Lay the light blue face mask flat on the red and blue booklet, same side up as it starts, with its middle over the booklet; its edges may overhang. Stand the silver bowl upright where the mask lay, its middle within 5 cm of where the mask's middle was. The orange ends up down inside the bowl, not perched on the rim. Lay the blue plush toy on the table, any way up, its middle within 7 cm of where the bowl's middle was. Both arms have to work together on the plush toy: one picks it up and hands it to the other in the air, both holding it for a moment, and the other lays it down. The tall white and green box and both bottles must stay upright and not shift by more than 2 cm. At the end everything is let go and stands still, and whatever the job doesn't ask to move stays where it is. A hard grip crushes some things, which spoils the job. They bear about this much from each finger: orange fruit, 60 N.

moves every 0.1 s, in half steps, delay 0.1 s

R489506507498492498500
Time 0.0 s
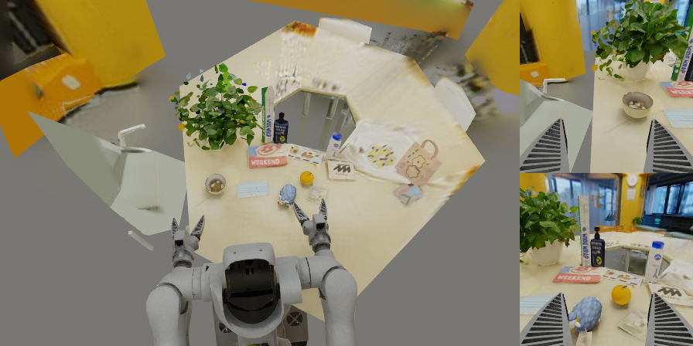C559 R548779380493533594600498508119e539734216 L414786366490538592599503510119e429728205

R479514516496484496500
R455524533494468494500
R438532545493456491500
R428538555491450489500
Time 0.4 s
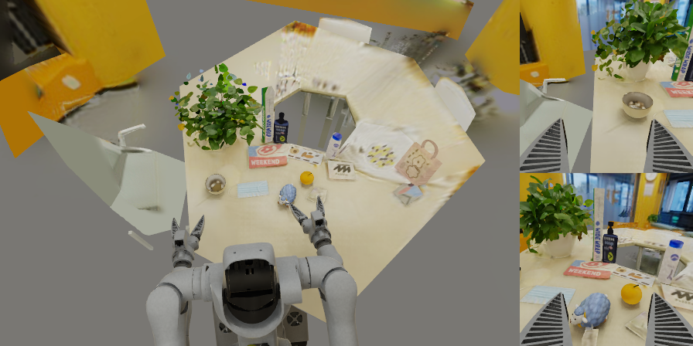C559 R542783383480538590597495523120e547744222 L414786366490538592599503510119e429728205

R423538560491446487500
R425538562491444485495
R427536565491444485495
R431536565491444485500
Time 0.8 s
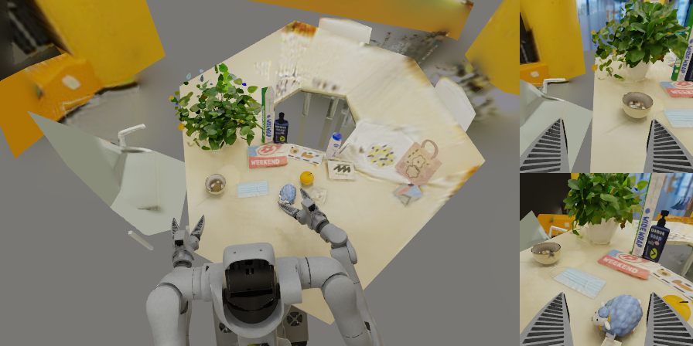C559 R526793393452547574581492558115e569763247 L414786366490538592599503510119e429728205

R431536565491444485500
R437536567491446485500
R440532572493446483500
R444526576495446484494
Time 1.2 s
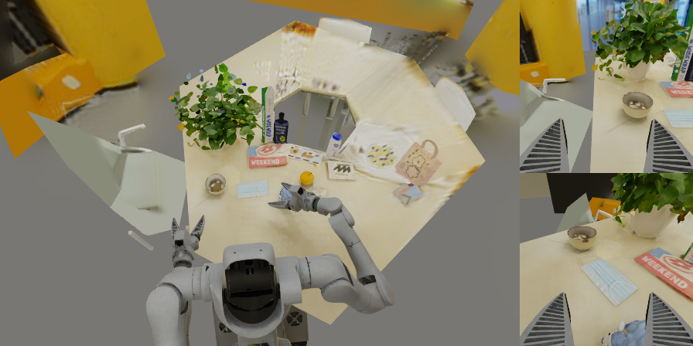C559 R510804402432558545551494586114e586767283 L414786366490538592599503510119e429728205

R448520582495448486494
R451516591497448486495
R449510594499448488500
R451498585501456490500e425446669
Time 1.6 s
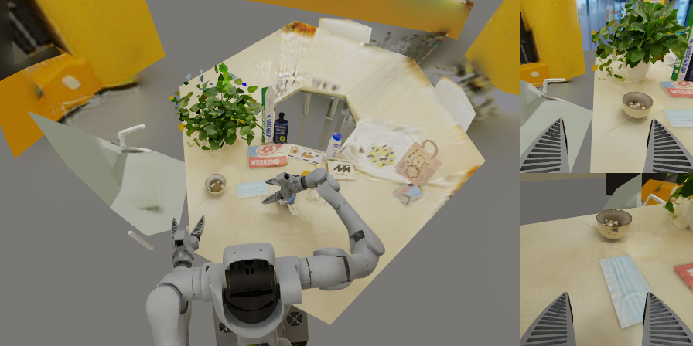C559 R497815410427568510513499599106e585762319 L414786366490538592599503510119e429728205

R453494569499462492500e421440644
R458504553502480496500
R451518542506494500500
R461532515
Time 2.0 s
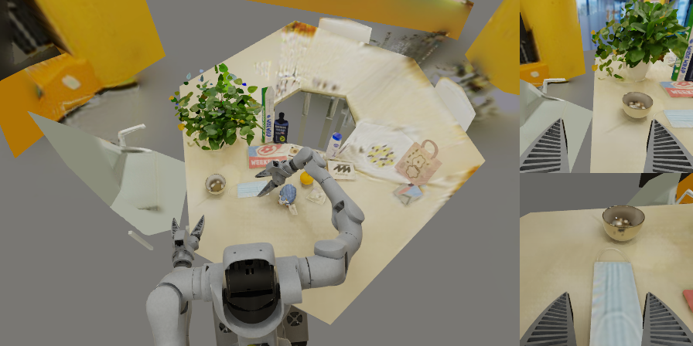C559 R488819420430571494492501600106e571755343 L414786366490538592599503510119e429728205

R474526504e493492514
R488512503e505488510
R503496512
R503494508
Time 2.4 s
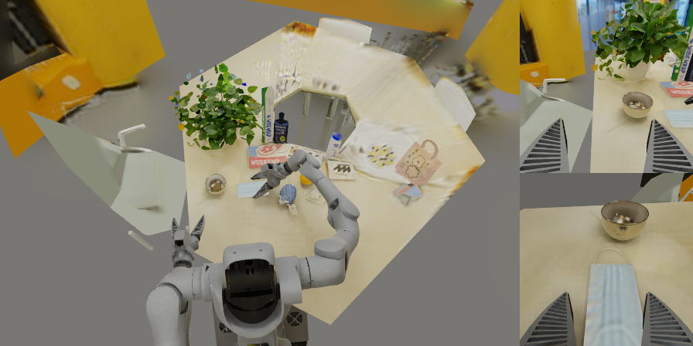C559 R483824420430571493491500600106e568755344 L414786366490538592599503510119e429728205

R502496504
R502496504
R500496504
hold
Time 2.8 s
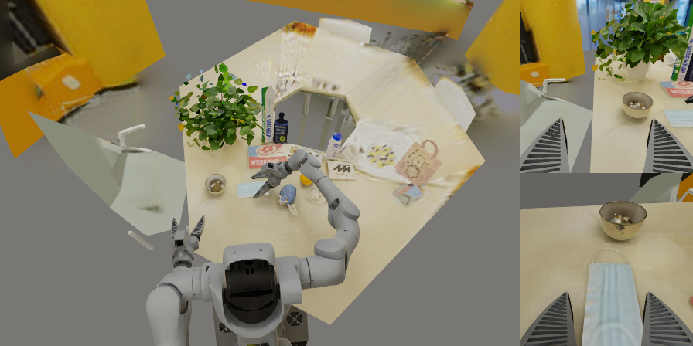C559 R484823421430571494491500600106e569755345 L414786366490538592599503510119e429728205

hold
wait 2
R496510504500498500495
R493522508500496500495
R492530503
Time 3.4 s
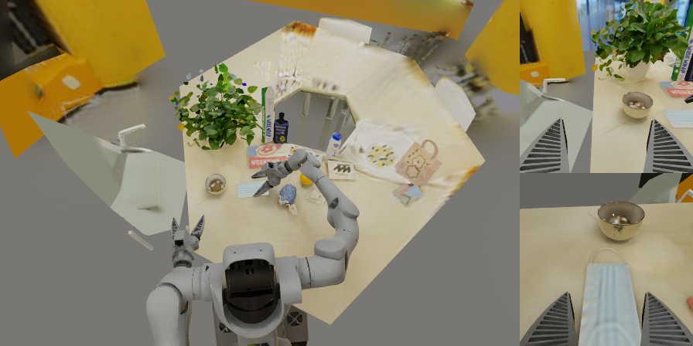C559 R484824422429571494491500600102e568754345 L414786366490538592599503510119e429728205

R494526502
R498518498e499488512
R500516498e507486511
R507504509
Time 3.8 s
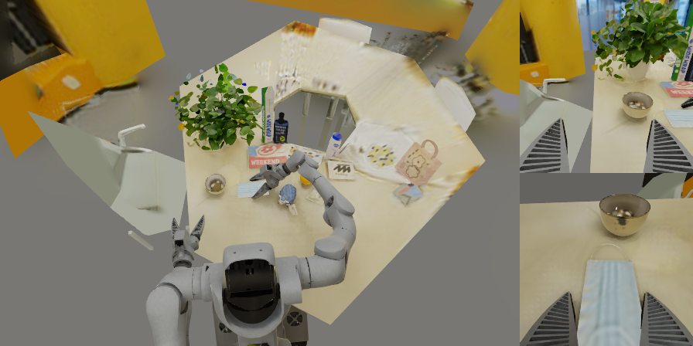C559 R482829421430571492489500599100e565754347 L414786366490538592599503510119e429728205

R504504506
R502508500
R498510496
R498508496
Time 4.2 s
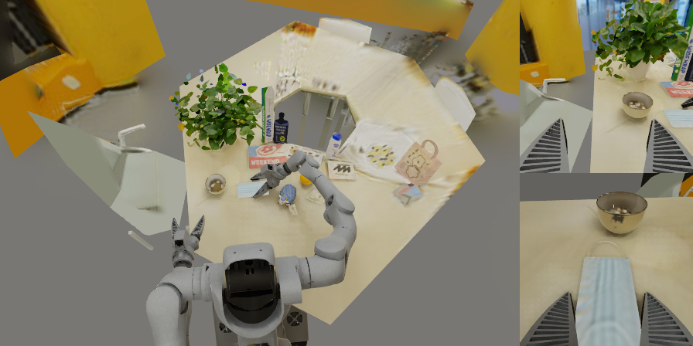C559 R483830423430571493490499599101e565753348 L414786366490538592599503510119e429728205

R498506496
R498504496498498500495
R498504496498498500495
R498504498500500498490
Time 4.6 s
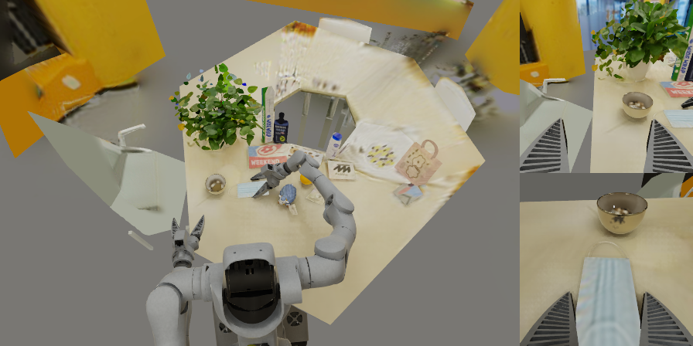C559 R483830423429570493489500599097e565753348 L414786366490538592599503510119e429728205

R500504496500500498490
R502506494498500498490
R504508494498500498490
R502504496500500500490
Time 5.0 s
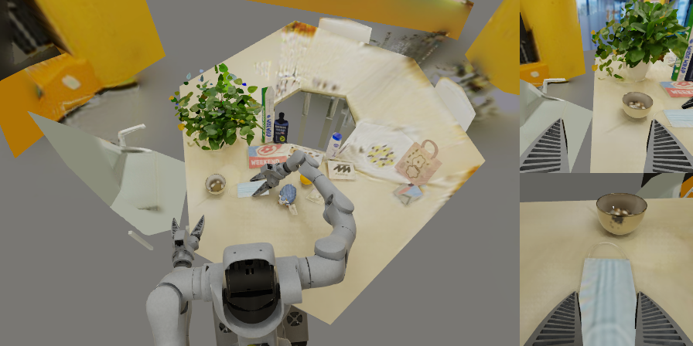C559 R482829423429571493490500599082e565753348 L414786366490538592599503510119e429728205

R502504498500500500490
R502504498500500500495
R502504498500500498495
R502490498498500498495
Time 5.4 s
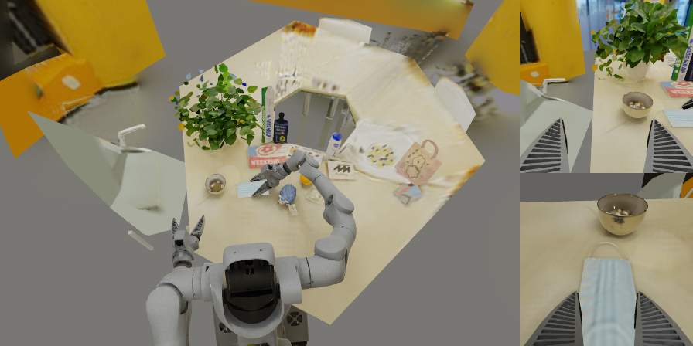C559 R482829423429570493489500599081e565753348 L414786366490538592599503510119e429728205

R502476498498500498505
R506450506
R509432517
R505450516
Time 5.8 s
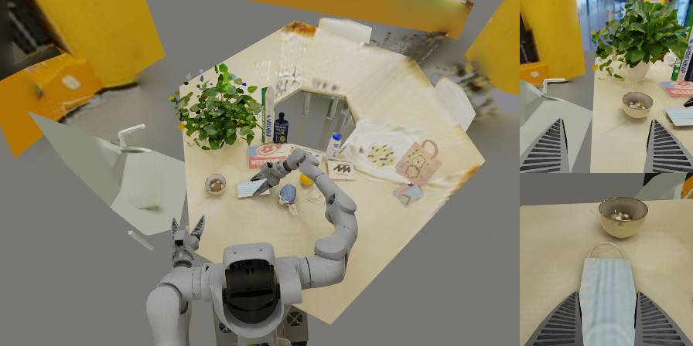C559 R483824422430571492489501599081e567752348 L414786366490538592599503510119e429728205

R501480508e516484505
R498496502e512490503
R501494510
R500500500500500500500
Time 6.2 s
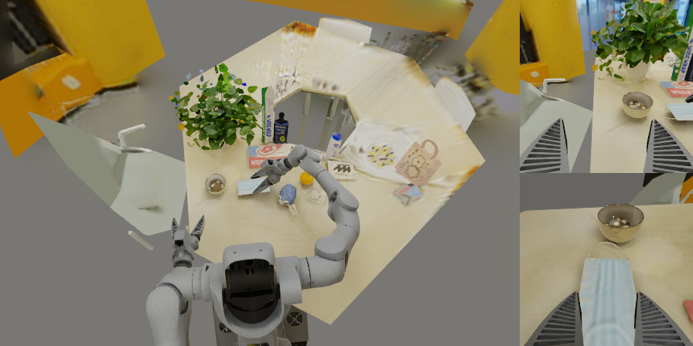C559 R484821423430571492489501599081e569749350 L414786366490538592599503510119e429728205

R500500500
hold
R498494502
R496494500
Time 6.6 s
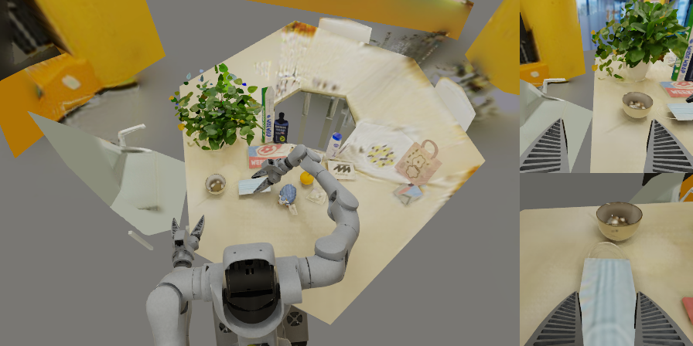C559 R485822424431572492489501599081e568749350 L414786366490538592599503510119e429728205

R496494500
R496496500
R496498498
hold
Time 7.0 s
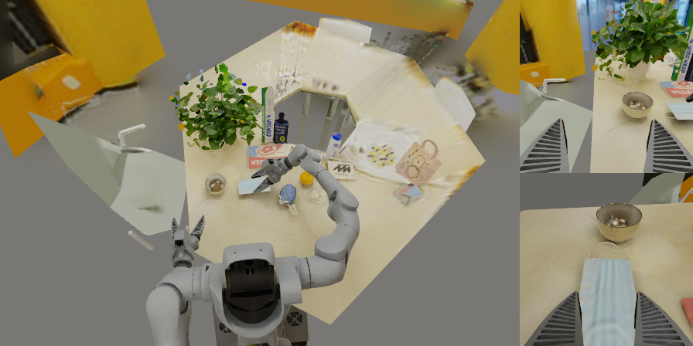C559 R484821424431571492489501599081e568749350 L414786366490538592599503510119e429728205

hold
hold
hold
R509500515500508500500 L503506518498504500495
R518498529500516500500 L503512536496508500495
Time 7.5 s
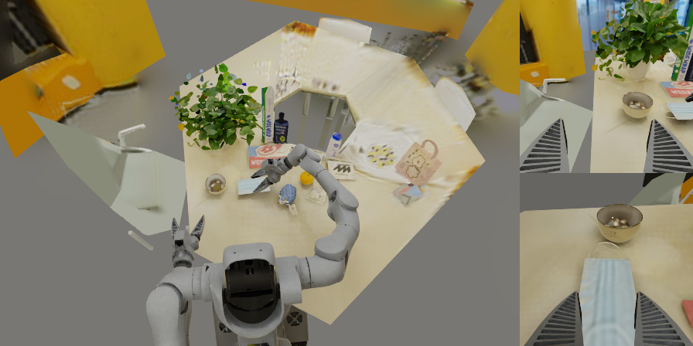C559 R484821424430571492489501599081e569749350 L414787366490539592599503510118e428731206

R538496559500532500500 L510520573492518499485
R550496576500544500500 L514528599490524501488
R563498589500552498500 L517528624490528501480
R567500591498556498500 L516532634490530501487
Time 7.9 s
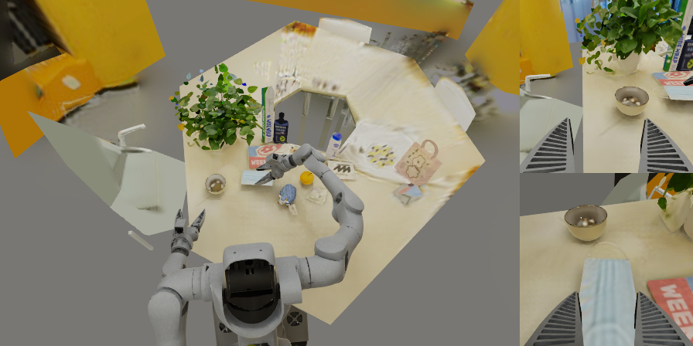C559 R490819437430571509513500599081e573749348 L416793379501546589600503497098e418749219

R569500594498556498500 L513530639490530501479
R567502591498554498500 L509530639490530503487
R556502579498548500500 L506528635490528503480
R545504566498542500500 L506526629488526503488
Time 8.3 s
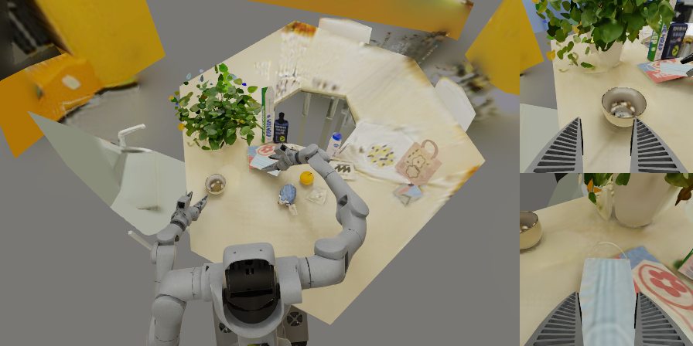C559 R504817457439571535550500587081e575750346 L420802404520554582597501476069e398766252

R531512544498528500500 L502520606490522503486
R520518530498518500500 L495512590494518504493
R516528523500510500500 L495506562496512502493
R515536519 L497498544500508500500
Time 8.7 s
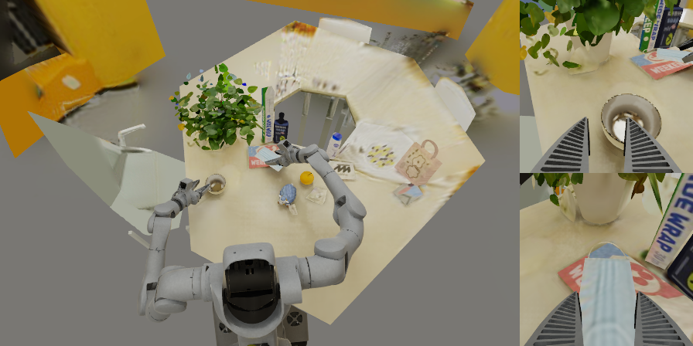C559 R509819466446571545564501577081e572751346 L421809422530560574592500462052e386765277

R513536515 L500496522
R509528513 L501496508
R503512510 L504496502
R502502506 L504498500
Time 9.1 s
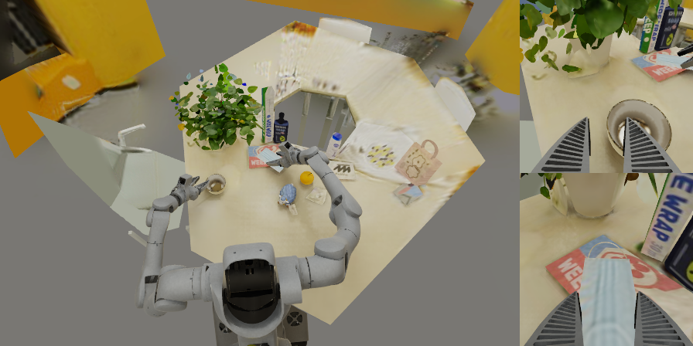C559 R511825468446571545565501576081e569752347 L420808426532560573592500460050e384763282

R502500502500500500519 L504498500
R504502502500500500519 L504498500
R504500502500500498513
hold
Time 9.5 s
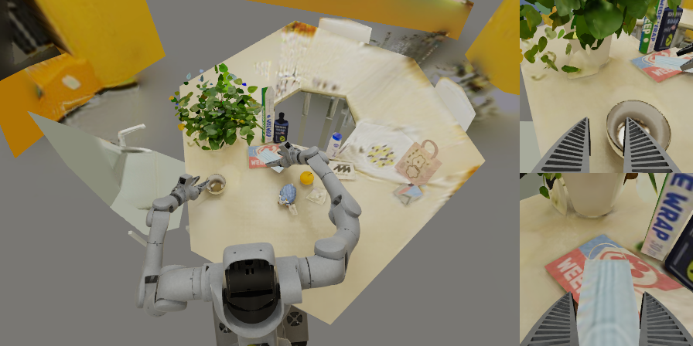C559 R511825468446571545565502576097e569752347 L421808426532560573592500460050e384763282

hold
hold
hold
L503516512500500500493
L506530525500500500493
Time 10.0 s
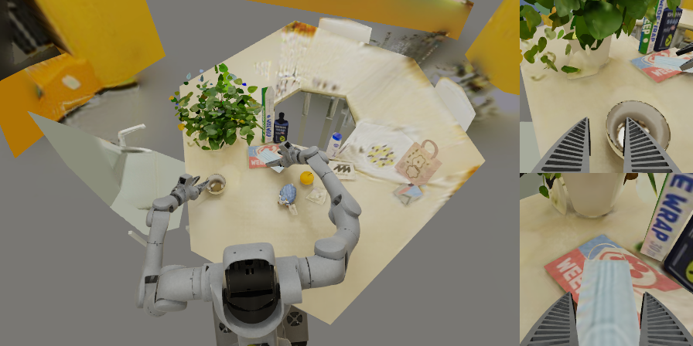C559 R511825468446571545565501576098e569752347 L421809426533560573591500459048e385763283

L503542534500498502490
L503546536500498502493
L502536528502498500494
L496524522
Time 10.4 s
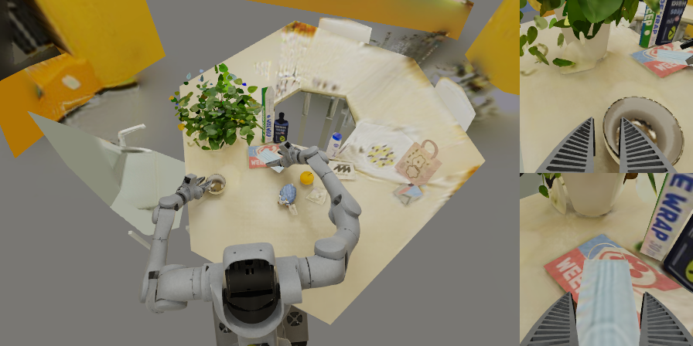C559 R512825468447572545565501576098e569752347 L424818431533560572591499459036e386764287

L497512512
L495504508
L494498506500498502465
L494500504500498502465
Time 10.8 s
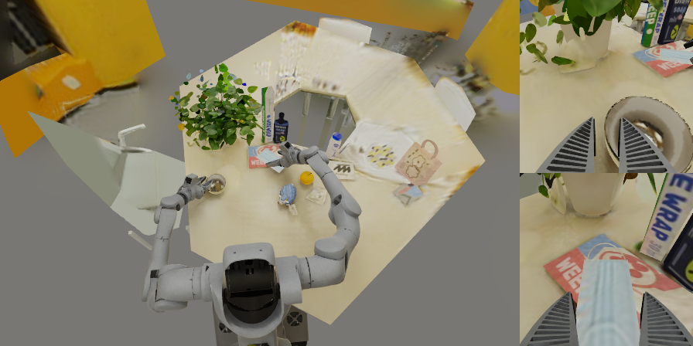C559 R512825468447572545565501576098e569752347 L424820433533560573591499459025e387765288

L494500502500498502485
L496502502500498502491
L498502500500500500491
L498502498498500500491
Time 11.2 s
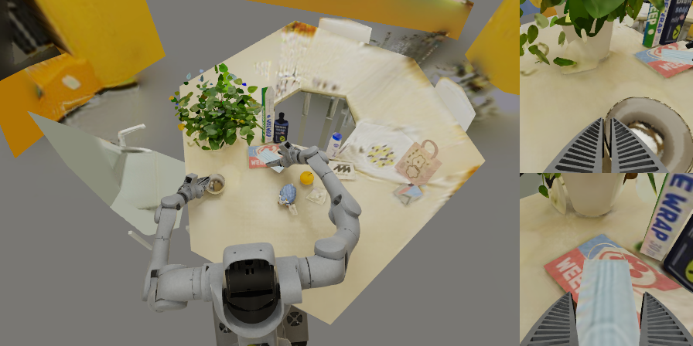C559 R512825468447572545565501576098e569752347 L424820434532560573592500460009e387765288

L502482498
L506464498
L508456503
L508462503
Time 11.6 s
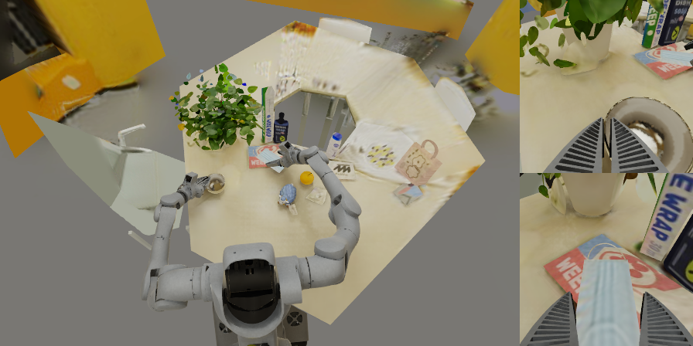C559 R512825468447572545565501576098e569752347 L424816433532561573592500460009e387765289

L504476502
L502486504
L500494502
L500494502
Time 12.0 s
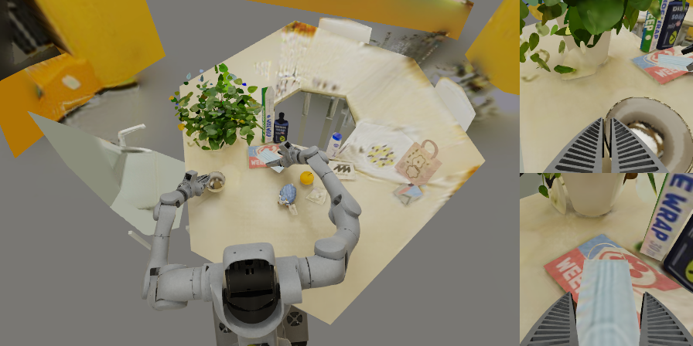C559 R512825468447572545565501576098e569752347 L425813433532561573592500460009e387765290

L500494502
L500496502
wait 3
R504484496 L520498502502502500491
R509466493 L538498501502504500491
R526434480 L578498498500510500491
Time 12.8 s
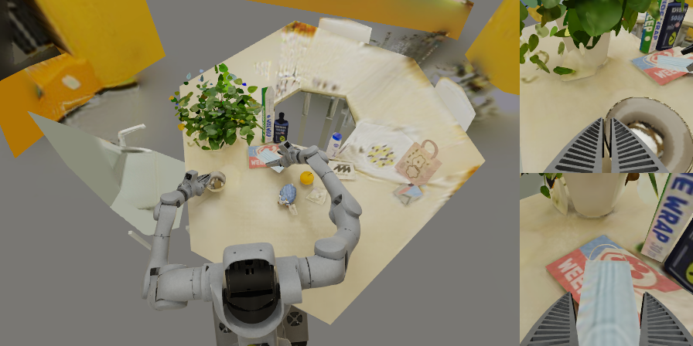C559 R511823468447572545565500576098e571751347 L427813433533560573591500459009e387765291

R539416467 L600496500500512500491
R561426438508496499500 L618494499500514500491
R575442413516490499500 L622494501502514500491
R586468392516486495507 L612494501502512500491
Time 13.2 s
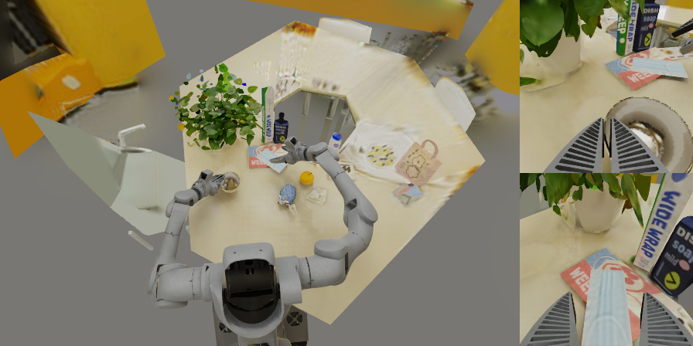C559 R518806461445569548563497577098e584748339 L448813433539560569587500451009e391767295

R589480386516486495507 L596494501500510500491
R589484386518488495508e599456363 L570502501500508500491
R587490382516488495505e587436360 L552510504
R578504368512486495506 L534526503
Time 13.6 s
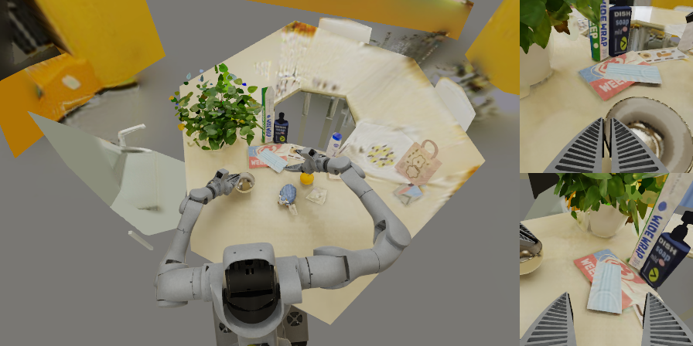C559 R535794444442561554557483580107e605742316 L466813432544560567584500445009e397769301

R579508364513484493500 L528532502
R579498356515482493506e510508344 L516532501
R589492336518478495505e487552325 L514530499
R608498324516482495506e476558316 L508518499
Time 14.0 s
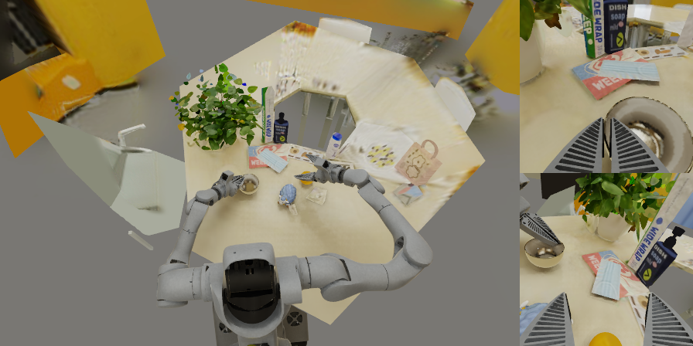C559 R546787429439555556549471582113e612734296 L471818433544560567584500445009e400771301

R619506331514488495500e471542331 L504510498
R584516368508492499500 L500506498500502500523
R549502413508492503500 L500506498500502500523
R534494450506496500500 L502504498500500500520
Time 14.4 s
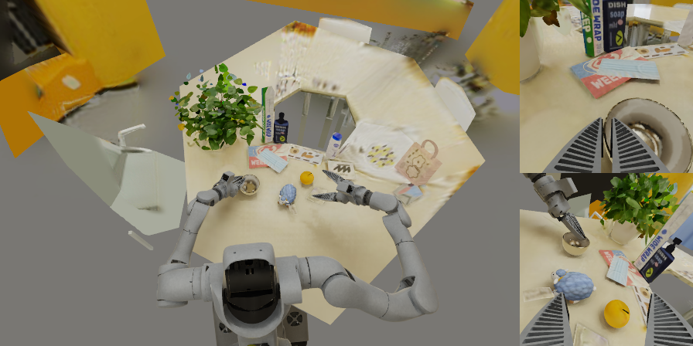C559 R563784403435550556541460582117e608742271 L471819433544560567583500445020e400771301

R524496470504498500500 L502504498
R511500483 L500504498
R507500492
R504500496
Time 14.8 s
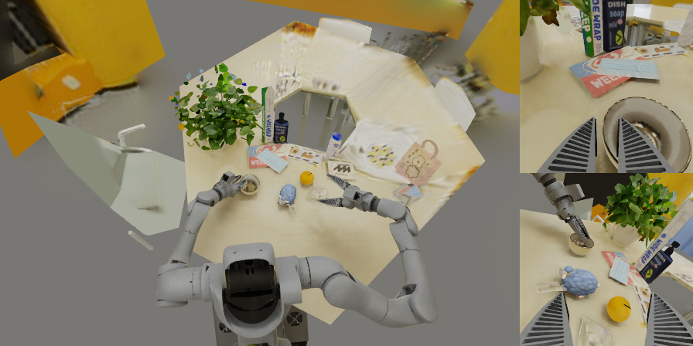C559 R567783398433548557540458582117e606743266 L471819433544560567583500445031e400771301

hold
hold
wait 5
L496484494
L493466487
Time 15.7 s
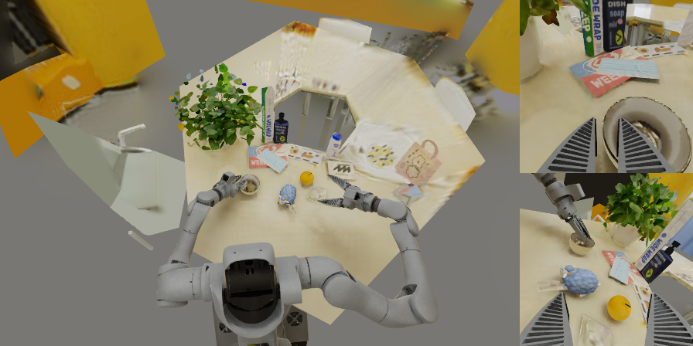C559 R567783398433549557539458582117e606742266 L471819433544560567583500445031e400771301

L494438469
L502420452
L549442438498500500521
L592474431498498500521
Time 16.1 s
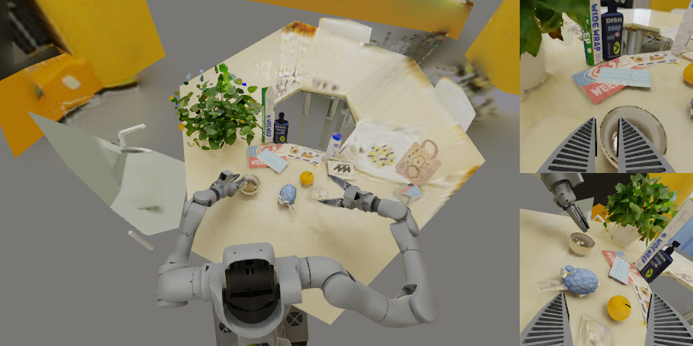C559 R567783398433549557539458582117e606742266 L472807427544560567584501445035e401771299

L616494431500496498528
L613500434500494498519
L615504433498494498527
L615504435498494498519
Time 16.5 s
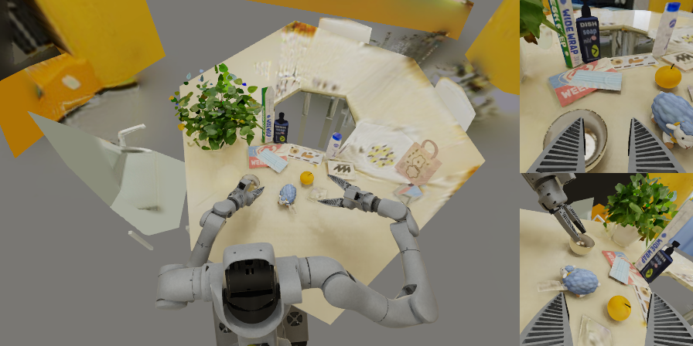C559 R567783398433549557539458582117e606742266 L493805414542559569585502447070e414777294

L609504438498496496525
L603506442498496496518
L586504454500496498519
L571504463500496498511
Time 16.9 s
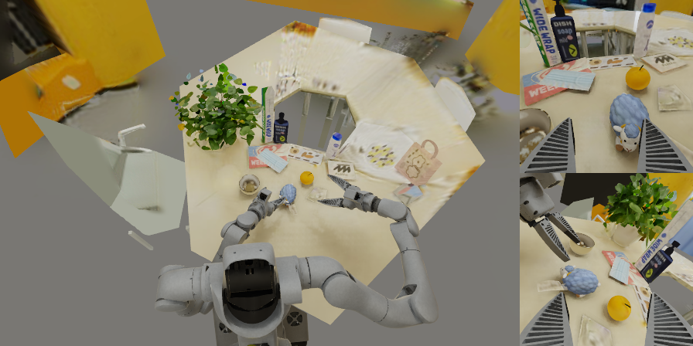C559 R567783398433549557539458582117e606742266 L515806402540559570586501450100e430781288

L544502477500496500509
L529502484498498500505
L512500495
hold
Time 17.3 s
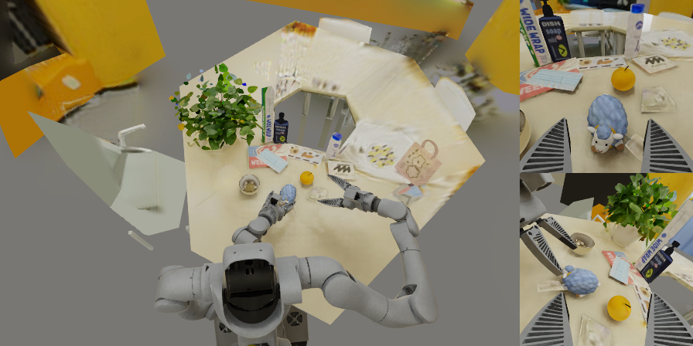C559 R567783398433549557539458582117e606742266 L524806398540559571587500451110e437781285

L498504500
L496504500
L496504500
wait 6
L505514508
L509526517500502500500
